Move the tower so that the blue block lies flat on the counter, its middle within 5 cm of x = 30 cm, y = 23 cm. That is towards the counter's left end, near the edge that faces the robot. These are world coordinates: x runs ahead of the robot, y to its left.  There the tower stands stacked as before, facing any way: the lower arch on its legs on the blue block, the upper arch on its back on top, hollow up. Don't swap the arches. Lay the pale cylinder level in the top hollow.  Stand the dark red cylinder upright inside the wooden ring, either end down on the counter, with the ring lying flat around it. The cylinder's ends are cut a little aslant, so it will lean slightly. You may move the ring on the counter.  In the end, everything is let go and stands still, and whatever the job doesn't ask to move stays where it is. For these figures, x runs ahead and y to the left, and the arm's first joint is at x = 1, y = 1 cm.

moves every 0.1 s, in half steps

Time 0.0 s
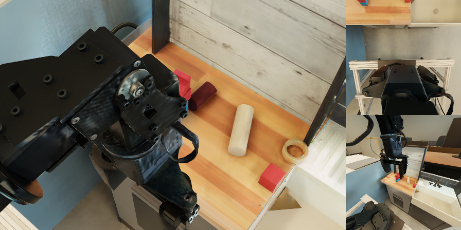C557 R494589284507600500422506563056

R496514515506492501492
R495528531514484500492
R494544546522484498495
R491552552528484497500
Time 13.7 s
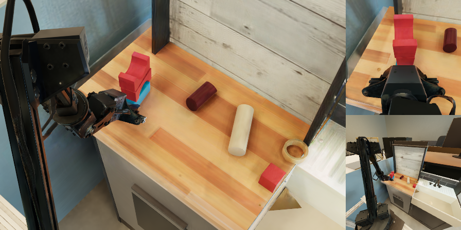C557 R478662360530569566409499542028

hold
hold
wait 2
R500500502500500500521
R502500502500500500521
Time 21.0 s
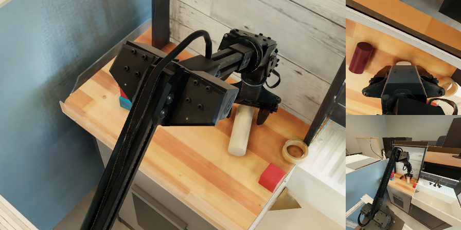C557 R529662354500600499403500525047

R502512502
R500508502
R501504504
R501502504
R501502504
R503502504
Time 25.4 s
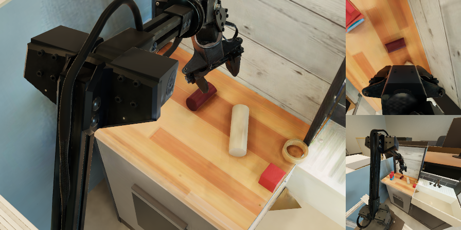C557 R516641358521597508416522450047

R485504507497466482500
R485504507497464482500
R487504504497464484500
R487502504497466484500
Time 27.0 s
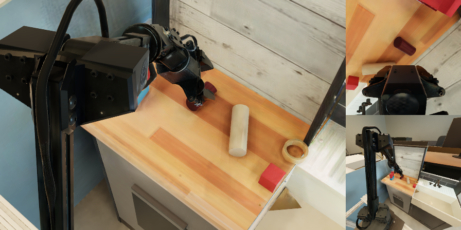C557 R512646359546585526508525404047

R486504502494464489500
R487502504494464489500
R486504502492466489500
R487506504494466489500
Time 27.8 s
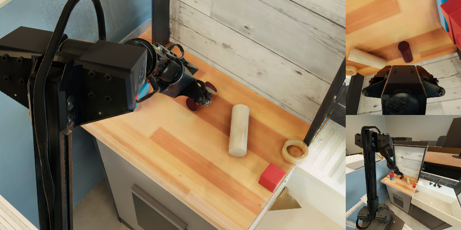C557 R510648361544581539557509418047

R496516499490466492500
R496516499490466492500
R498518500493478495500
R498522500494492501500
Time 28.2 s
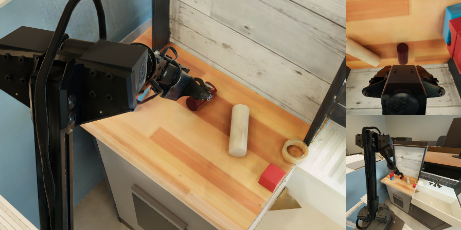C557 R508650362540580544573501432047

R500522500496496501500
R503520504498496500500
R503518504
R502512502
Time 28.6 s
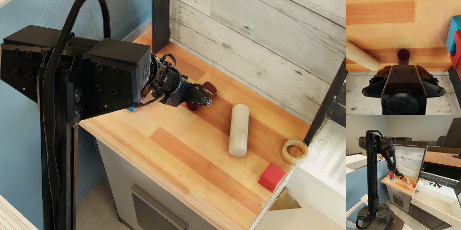C557 R508653362540581543575498434047

R502506502
hold
hold
hold
hold
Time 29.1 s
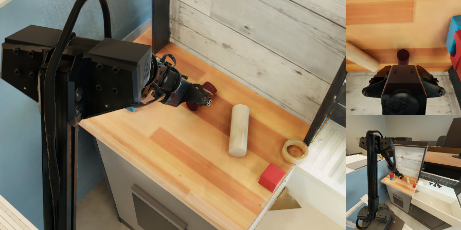C557 R508653362539581543575498434047

hold
hold
hold
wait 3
R502514502
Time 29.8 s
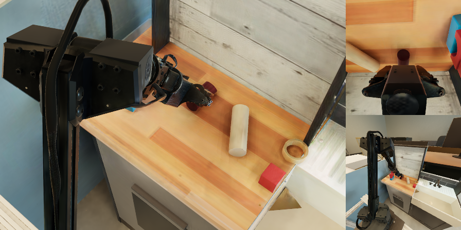C557 R508654362539581543575499433047

R503524504
R502530500
R504518499
R504514501
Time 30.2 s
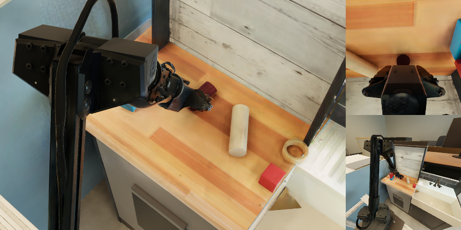C557 R509658363539581543575499433047

R502512502500500502500
R502516500
R504516499
R504516501
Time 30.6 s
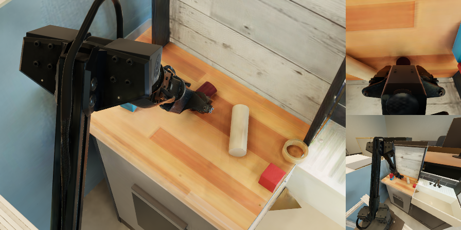C557 R509660363538581543574500433047

R502516502
R500510500
R500504500
hold
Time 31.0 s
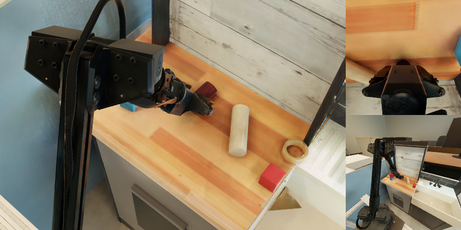C557 R510662363538581543574500433047

hold
R500500498498500500460
R500500498498500500460
R500500500500500498467
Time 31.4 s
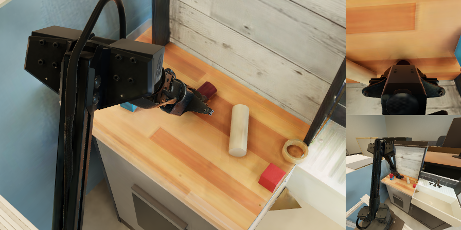C557 R510662363538582543574500433027

R500500502500500498475
R500500500500500500475
R500500498500500500475
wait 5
R504472497506504501490
R505442495513508502490
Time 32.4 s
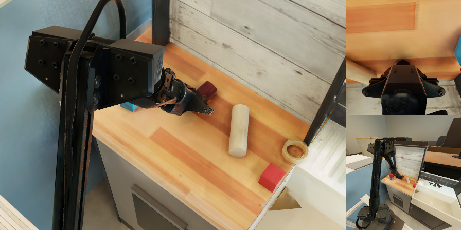C557 R510661363538582543574501433027

R505446493516518509490
R510448498521526517490
R511462496520528521490
R511470492520530521490
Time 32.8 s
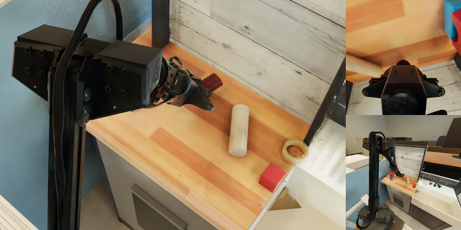C557 R511654362537581546563515424027

R513470492520532521490
R511472492518530521490
R513476492518528521490
R514478489518528521490
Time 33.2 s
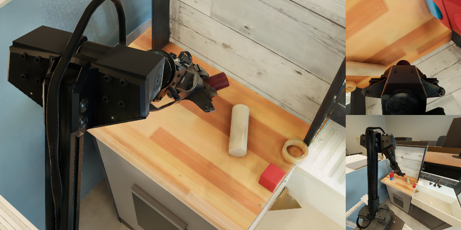C557 R513650361535580548539534415027

R518480489518532521490
R518482489518532521490
R518484489518530521490
R518486487516530522490
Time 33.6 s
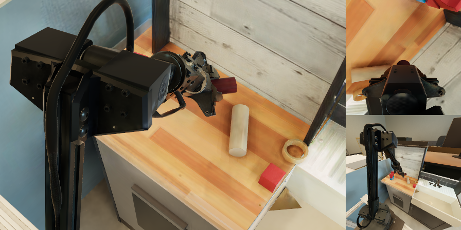C557 R516648359533580550513548413027

R518488487516532522490
R518486489516530520490
R518488489518530519490
R518488489518530519490
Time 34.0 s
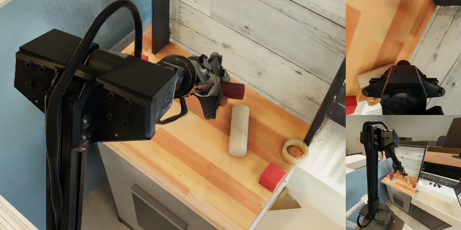C557 R519646357532580551487557419027

R518490487518532521490
R518492487518532519490
R520490488518532519490
R518492489518532519490
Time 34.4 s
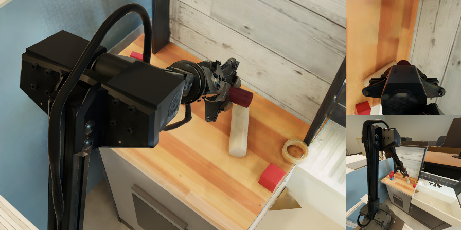C557 R521646355533579552465561429027

R511492492510518512490
R511494492510516510490
R511492492513522514490
R511492492512520512490
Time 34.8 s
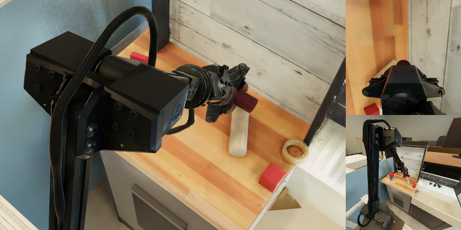C557 R524646354533578553448562442027

R512494490512522512490
R515494491515524514490
R513492492512520512490
R507494495507510507490
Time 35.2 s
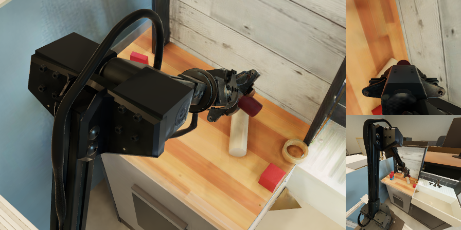C557 R526645353534577554436561454027

R502494498
R500494500
R500494498
R500494500
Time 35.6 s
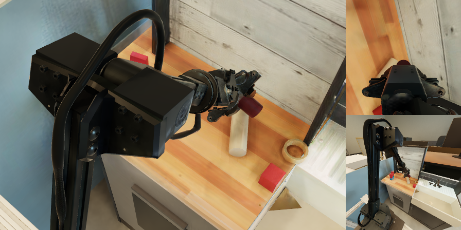C557 R526645353534577554434561455027

R502494500
R502496500
hold
R505498495507514507490
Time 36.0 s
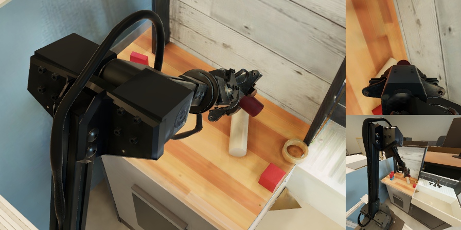C557 R526645352534576555433561458027

R511500492513526514490
R518498489517532515490
R518498489517530515490
R518498489517532515490
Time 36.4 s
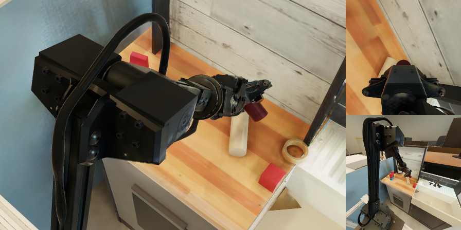C557 R529645351537574556419556480027

R518498489517532517490
R516506487515530518490
R515516483513532518490
R515514483513534518490
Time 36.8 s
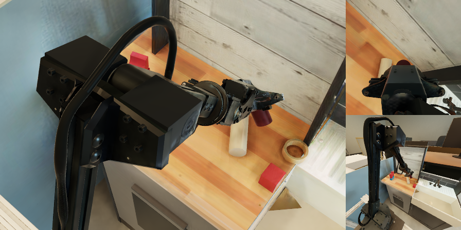C557 R532644349542572555411546507027

R518510485513532516490
R518506487515530514490
R518506487517532513490
R520506484517534515490
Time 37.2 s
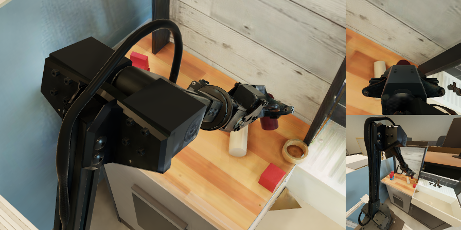C557 R536643346547569554412536531027

R518504487517534515490
R518506485517534513490
R520508484517532513490
R520510484517534513490
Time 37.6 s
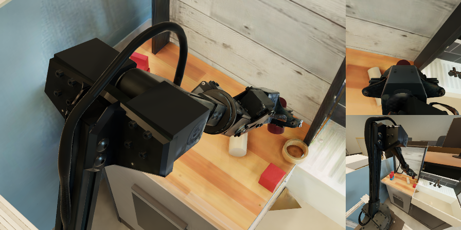C557 R540643344554567551420522556027

R521512480517534513490
R524506486516532511490
R529502489518534509490
R528504487518534509490
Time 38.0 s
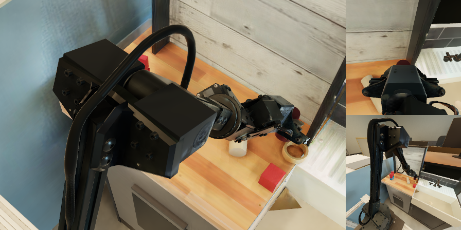C557 R544643340560566545435508575027

R526506487516532509490
R519506491511520506490
R513512496504508501490
R510518496500506502490
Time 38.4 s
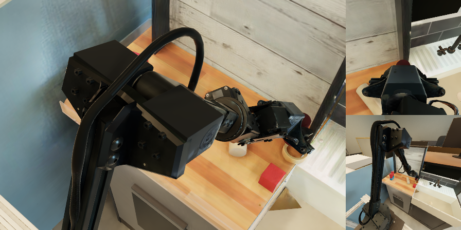C557 R547644338563565541445500584027

R508520499499504504490
R508518501
R508518501501504504490
R508520499499506504490
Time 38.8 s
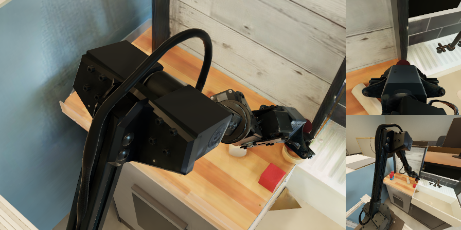C557 R548647338563567539447500585027

R506514499
R504508501
R503506504
R503504504
R503504504
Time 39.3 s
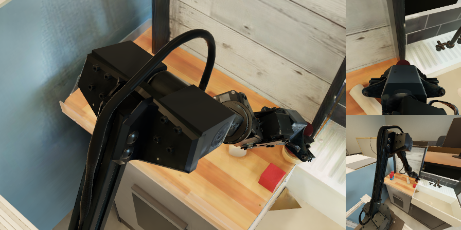C557 R549648337563567538449500586027

R503504504
R500504502
hold
hold
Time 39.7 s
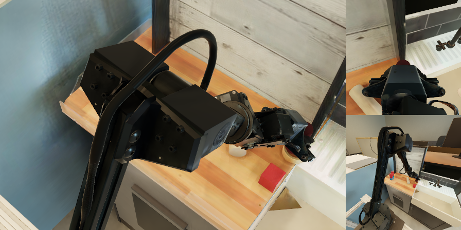C557 R549648337563568538449500586027

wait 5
R503502504500498498490
R507506505500496498490
R507510505
R509512503
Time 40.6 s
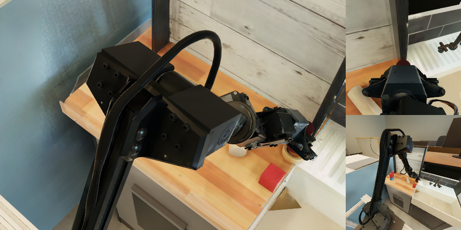C557 R550650338563567539447501585027

R507510503502500498490
R507506503503500495490
R506508501503500495490
R506506501503500493490
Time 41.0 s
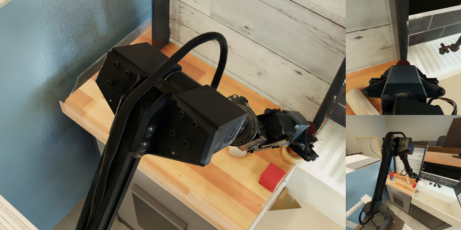C557 R551651339565564541446501584027

R498508500503500493490
R492510499503500495490
R488510500503498493490
R488508502
